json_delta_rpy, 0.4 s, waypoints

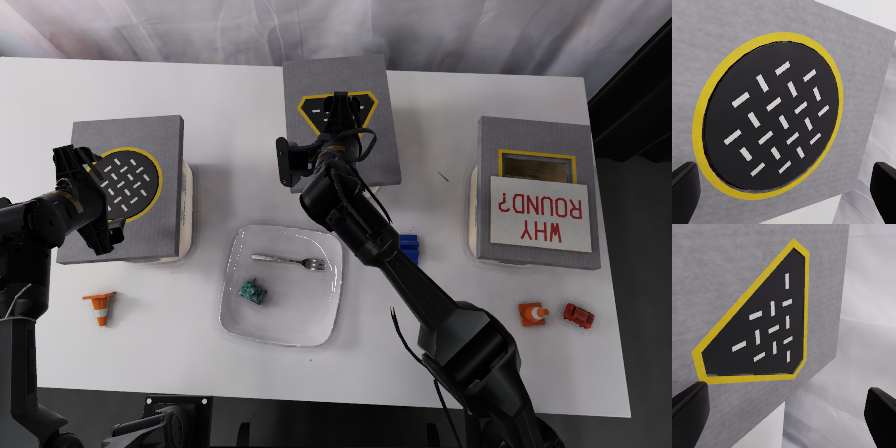R 497 8 234, 76 -5 -65, 65 2 76, 94. L 375 394 228, 52 14 -84, 81 24 54, 99. Camera 148 3 859, 29 2 -96, 4 -100 -1

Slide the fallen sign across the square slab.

{"right": {"position": {"x": 3.9, "y": -64.3, "z": 0.3}, "rotation": {"roll": 11.1, "pitch": 5.9, "yaw": -12.5}, "grip": 0.79}, "left": {"rotation": {"roll": 0.0, "pitch": -0.1, "yaw": 0.0}, "grip": 1.00}}
